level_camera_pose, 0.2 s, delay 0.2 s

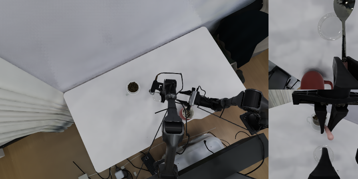R 270 1237 236, -89 35 29, 31 -1 95, 46. L 174 1259 257, -1 100 -2, 30 2 95, 9. Camera 1425, -1 98 22, 100 1 0
R567809309411535529531499595046 L544815314499600498530502595009

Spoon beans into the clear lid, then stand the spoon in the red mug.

R567808309410534529530500595045 L543815314499600498530503595000
